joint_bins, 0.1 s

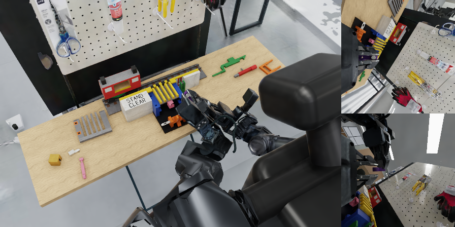R joints -6 -17 41 -70 -68 -34 58, 417 -27 257, 47 70 54, 87 -26 -42, 28. L joints -9 27 -59 -119 49 -14 60, 430 13 306, 97 -11 -22, 3 -83 55, 14. Camera -75 335 1080, 50 -26 -83, -45 -89 0

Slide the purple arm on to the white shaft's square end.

127 129 128 128 129 129 126 65 128 128 128 128 128 128 128 0
